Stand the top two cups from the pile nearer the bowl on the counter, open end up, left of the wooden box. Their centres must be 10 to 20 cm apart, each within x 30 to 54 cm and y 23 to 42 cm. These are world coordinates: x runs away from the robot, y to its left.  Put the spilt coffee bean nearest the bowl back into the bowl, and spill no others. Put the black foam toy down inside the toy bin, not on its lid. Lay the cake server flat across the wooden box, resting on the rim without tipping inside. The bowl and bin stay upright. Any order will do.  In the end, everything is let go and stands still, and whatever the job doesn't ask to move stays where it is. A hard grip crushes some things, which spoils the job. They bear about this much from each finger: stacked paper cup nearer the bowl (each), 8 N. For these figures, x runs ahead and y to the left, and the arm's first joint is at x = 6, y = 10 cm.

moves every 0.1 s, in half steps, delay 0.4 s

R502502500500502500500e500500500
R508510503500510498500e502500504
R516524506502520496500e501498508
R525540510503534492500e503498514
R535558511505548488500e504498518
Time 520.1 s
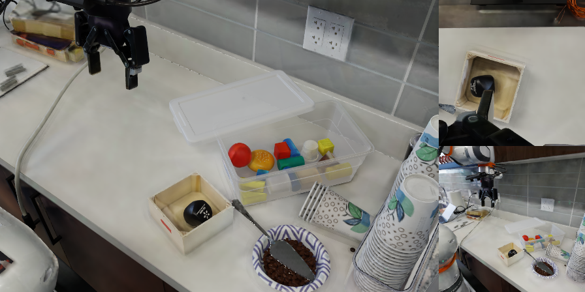C544 R457613401494597475421511560088e415527309

R543572510505560486500e506496523
R548582507505568486500e505496527
R552590503506578484500e507496529
R554596499508584485500e507496531
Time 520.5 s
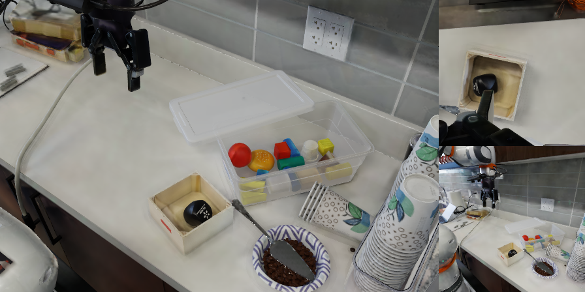C544 R458615403494597476427512568088e415527310

R555600497508590485500e509496531
R553602491508594485500e511498531
R552600487508596485500e511498531
R548598483509598487500e513498529
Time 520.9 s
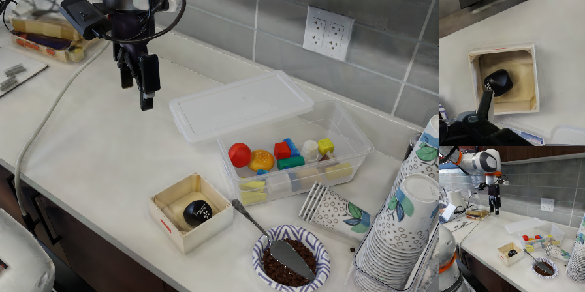C544 R466627404494598481455514588088e417526314

R546594478509598487500e513498527
R541588474509596489500e514500525
R537582469509592489500e512500523
R531574469509586491500e512500521
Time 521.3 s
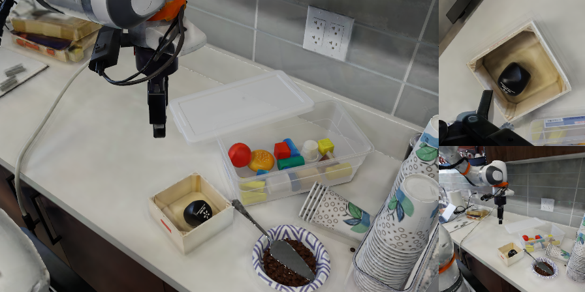C544 R475641404495599487499513599088e420526319

R527566468509578491500e510500517
R521556470509568493500e509500513
R515546473509558495500e507500511
R510534477506546497500e503500508
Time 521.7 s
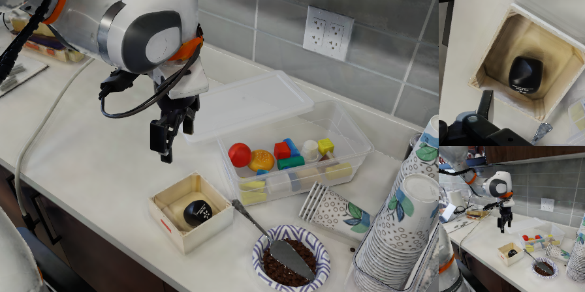C544 R482654401497600493545507589088e423525323

R506524482504534496500e500500504
R501512490504522498500e496500502
R499506494502512498500
R496504496502508498500
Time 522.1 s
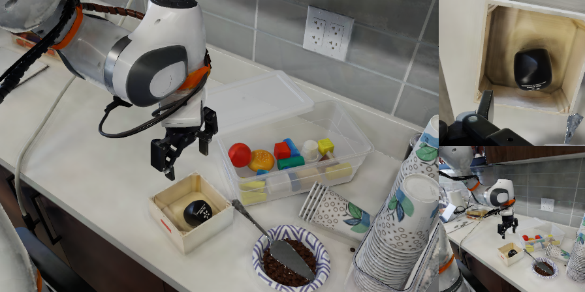C544 R486663397499600498573502568088e425525326

R497502494502506500500
R497502494
R499502494
R498500496
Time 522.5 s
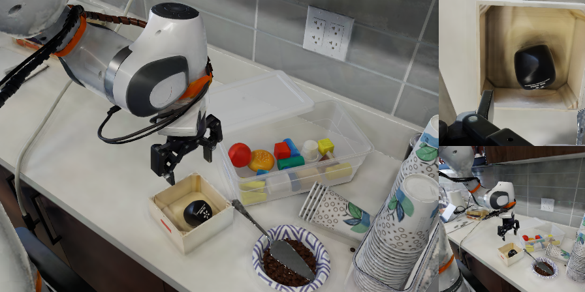C544 R487664396500600499577501563088e426526326

hold
hold
R500496498
R500496498
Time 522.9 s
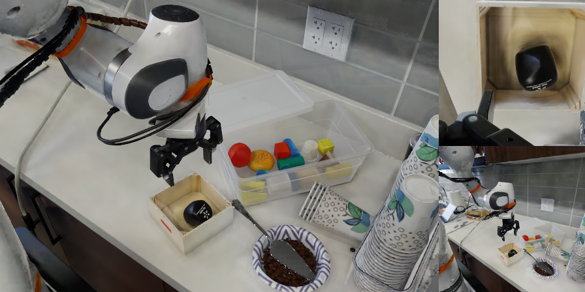C544 R487665396499600500579501562088e426526326

hold
hold
hold
hold
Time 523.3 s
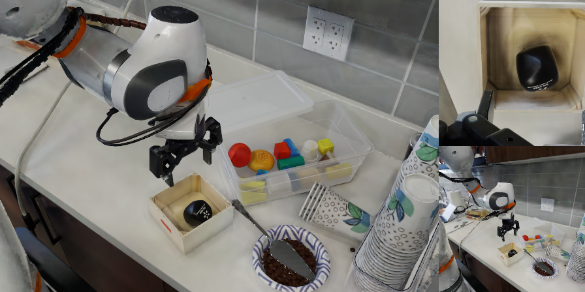C544 R487665395499600500579500561088e426526326

hold
hold
R506536497498500500492
R515574491498500500492
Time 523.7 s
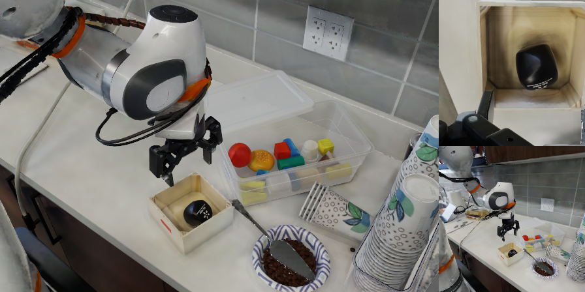C544 R487664395500600500579500561088e425526326

R519602490498500500487
R521622490498500502495
R516620498498500502495
R512612505
R507600509
R507590511
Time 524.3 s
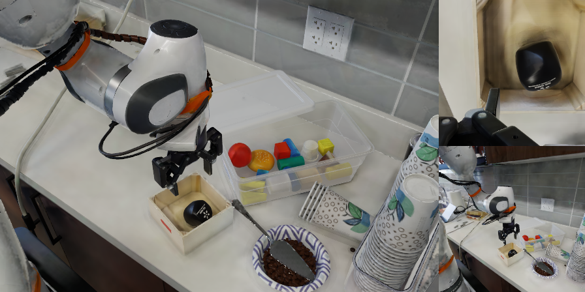C544 R488671393501600500579499561076e430526329

R511566513
R513544513
R511526515
R509516515
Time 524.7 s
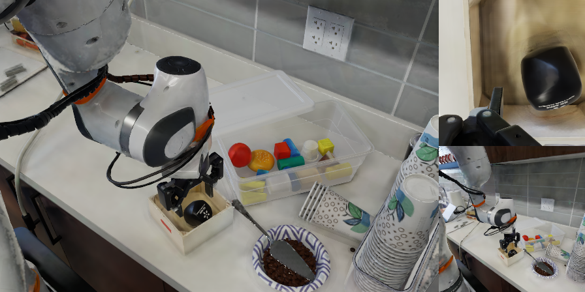C544 R489685392501600500579499561074e444529337

R509510513
R507510511
R505510509
R503510506
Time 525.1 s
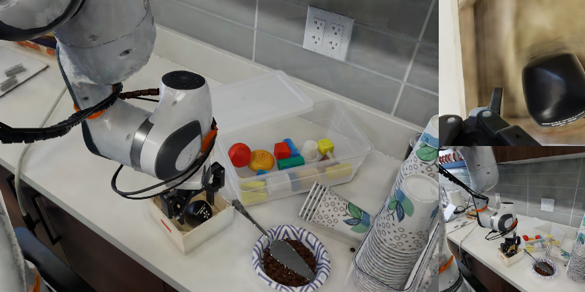C544 R489691392500600500579500561074e451532341

R502508502
R500504500
hold
hold
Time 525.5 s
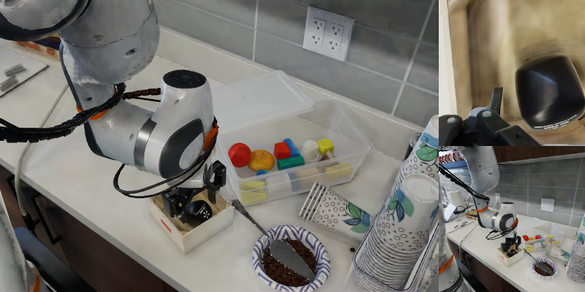C544 R490691393501600500579500561074e452532341

hold
hold
hold
hold
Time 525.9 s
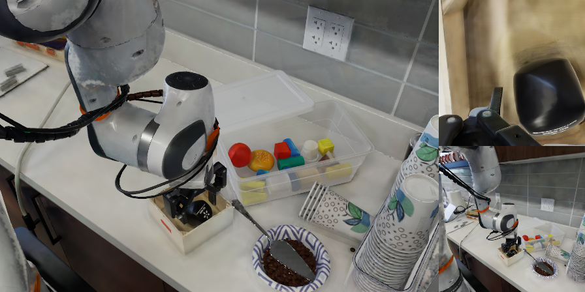C544 R490692393500600500579500561074e454533342

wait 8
R496500498
hold
hold
hold
hold
hold
hold
R500500500500500500460
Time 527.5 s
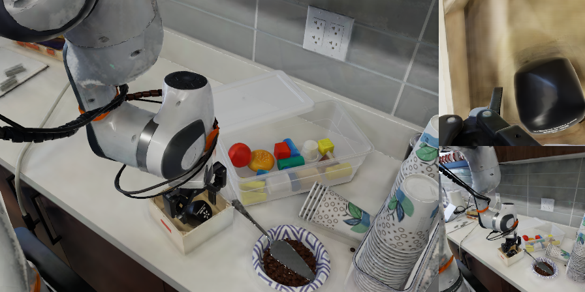C544 R490692393500600500579500561074e453533342

R500500500500500500460
R500500500500500500460
R500500500500500500460
R500500500500500500460
R500500500500500502460
R500500500500500502460
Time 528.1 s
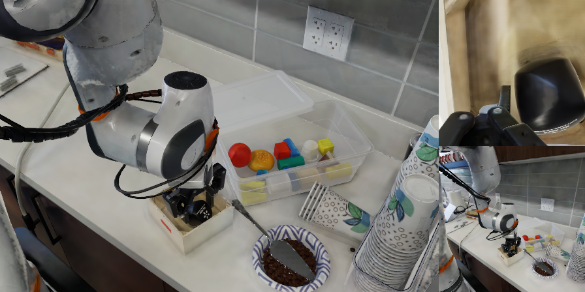C544 R490692393500600500579500561058e453533342

R500500500500500502460
hold
hold
hold
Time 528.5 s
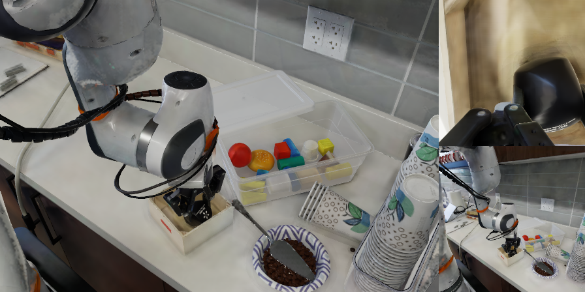C544 R490692393501600500579500561044e453533342

hold
R502446498
R502390498
R506338501
R508306499501496494490
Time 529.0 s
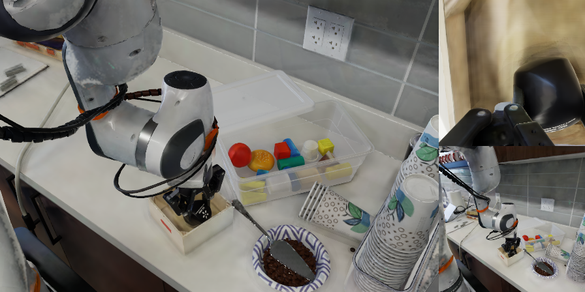C544 R490692394500600500579500561044e452532342

R523312508501498490490
R536334518503502490490
R564382540503506490490
R590422563505510490490
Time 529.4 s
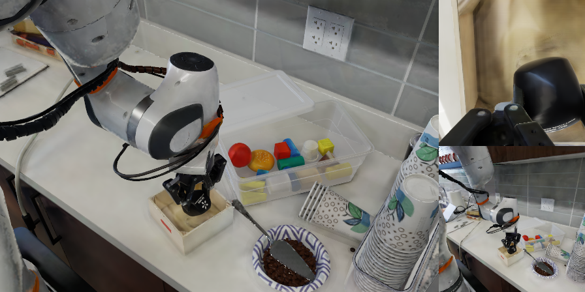C544 R490680394497600499580503560044e442529336

R625468583505516490490
R651498597503522490490
R666522611503524492490
R675534624507524493490
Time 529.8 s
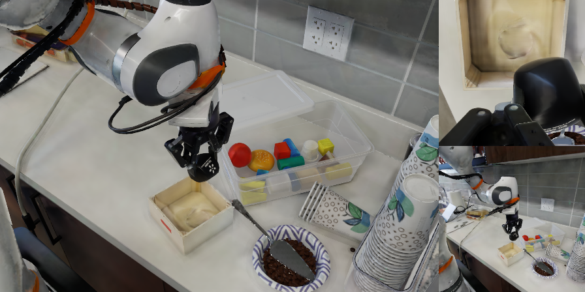C544 R495656397503600501580497560044e424526327

R675546626509524491490
R671554621509522491490
R647578601507518493490
R626600585505516494490
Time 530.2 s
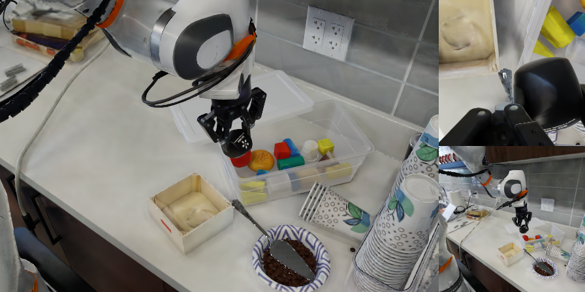C544 R513651407510599502584490553044e434527332

R594628561502512496490
R572646549500508496490
R551638537
R535624530
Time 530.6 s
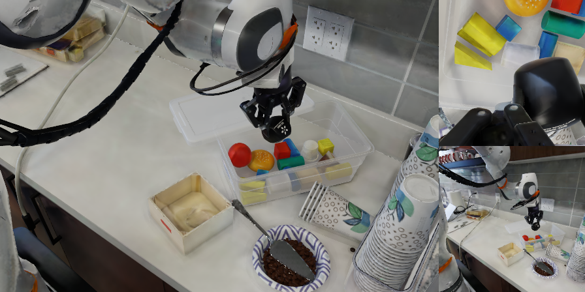C544 R534656420515599504588485545044e455533340

R528604523
R522590518
R519564516
R517544514
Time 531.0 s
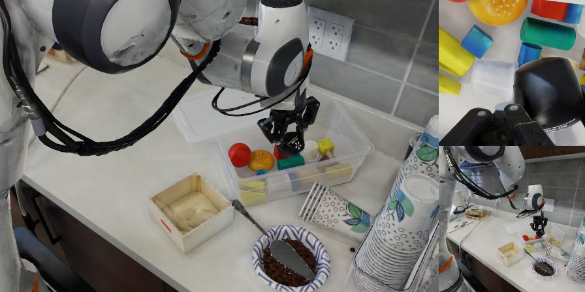C544 R542673425514599504589485542044e469542347

R517528512
R515520512501502494490
R511518509
R505516507
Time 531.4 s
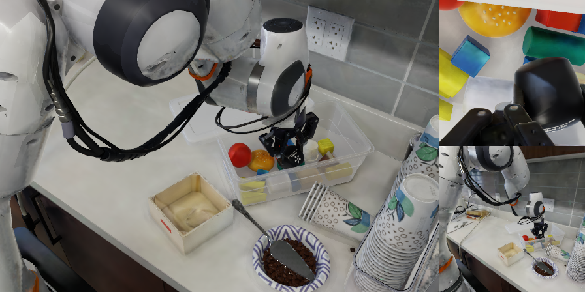C544 R543683426514599505590485542044e474548351

R504510502
R502504500
hold
hold
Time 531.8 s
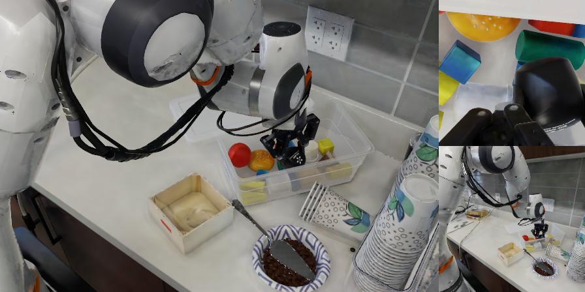C544 R545685427516599505590483541044e475550353

hold
hold
hold
hold
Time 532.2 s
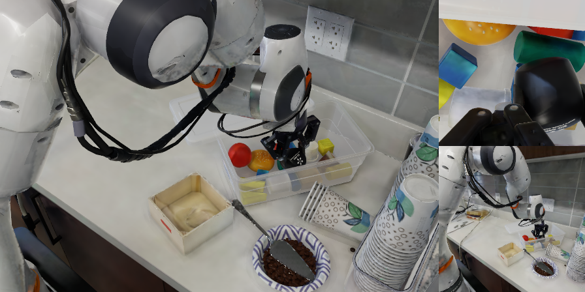C544 R546686428517598505590483541044e476551354

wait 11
R498498498500500500523
R498498498500500500523
R498500498500500500523
R496500498500500500517
R496500498500500500508
hold
hold
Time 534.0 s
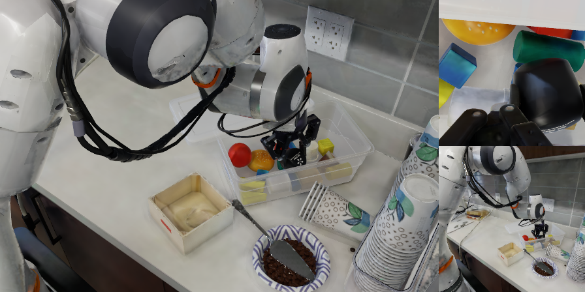C544 R546686428517598505590483541053e476551354

hold
hold
hold
hold
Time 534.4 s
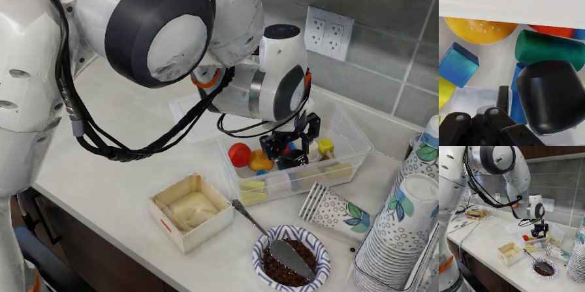C544 R545686427517598505590483541066e476550354

hold
R490448497
R481396492
R468358481500498502500
R455340465497496506500
R444368434499488512494
R437404407500482516494
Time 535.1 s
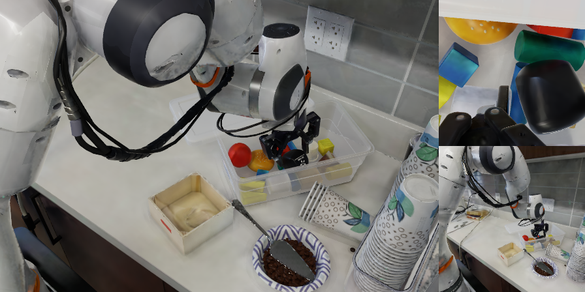C544 R545684428517598505589482541065e474549353

R434458371504472522487
R433498347505466527492
R432522335507462529486
R432530333509460529493
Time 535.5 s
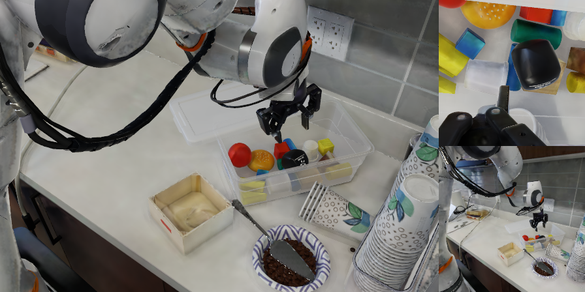C544 R541664425516598507589482542062e464539345

R429528338511460529486
R429524342513458529492
R448510396510468521493
R469496449509480511500
